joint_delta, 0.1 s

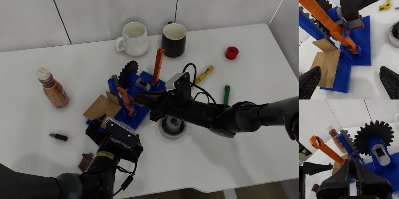R joints 26 113 -44 -37 -55 41, 356 6 135, 50 84 -22, 71 -54 -45, 7. L joints -59 105 -31 -59 -47 52, 295 76 75, 82 -19 -54, -46 -78 -42, 100. Camera 24 15 687, 50 -4 -86, -8 -100 0

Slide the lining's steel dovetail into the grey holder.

R503501501507503490493
